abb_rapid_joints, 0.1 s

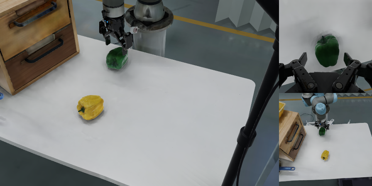R joints 142 -86 -131 -53 90 42, 343 216 91, 0 0 -100, 19 -98 0, 88. Camera 895 1075 929, -42 -54 -73, -79 61 0
MoveAbsJ [141.5,-86.3,-130.9,-53.1,89.9,41.7], vmax, fine, tool0;
g_MoveTo 88.5;

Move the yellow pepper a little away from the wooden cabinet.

MoveAbsJ [140.9,-89.0,-127.8,-53.4,89.9,41.7], vmax, fine, tool0;
g_MoveTo 88.7;
